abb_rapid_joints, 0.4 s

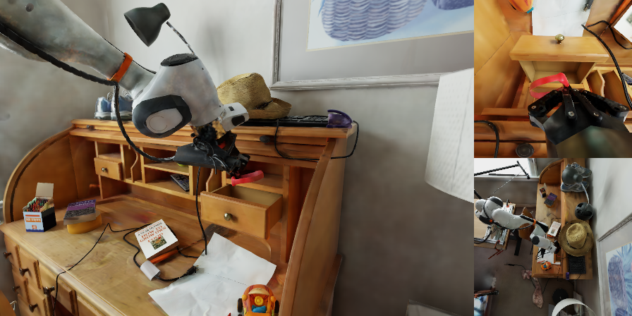R joints -45 28 26 -101 16 158 -47, 737 -267 282, 59 6 -81, -12 99 -1, 5. Camera 238 -663 464, 77 61 -20, 62 -79 0
MoveAbsJ [-45.0,27.6,25.8,-100.8,16.3,157.7,-46.6], vmax, fine, tool0;
g_MoveTo 4.7;

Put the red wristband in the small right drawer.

MoveAbsJ [-43.1,30.5,24.0,-97.5,14.6,156.2,-44.4], vmax, fine, tool0;
g_MoveTo 0.0;
